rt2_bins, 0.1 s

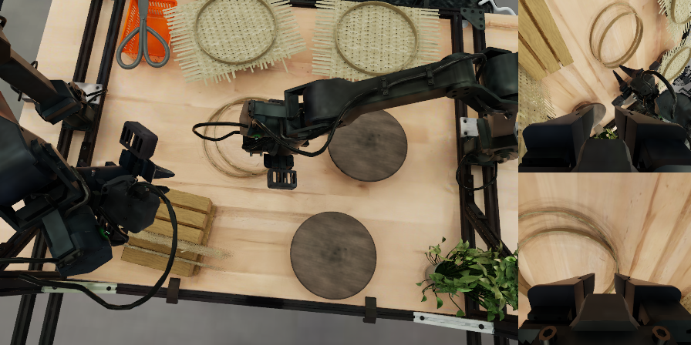R -69 14 71, -8 30 -95, -99 -10 5, 22. L -182 179 247, 30 -56 -77, 79 -31 53, 22. Camera -305 20 829, 25 2 -97, 9 -100 1

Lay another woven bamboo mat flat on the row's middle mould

0 122 132 126 130 127 131 184 119 145 131 119 149 127 187
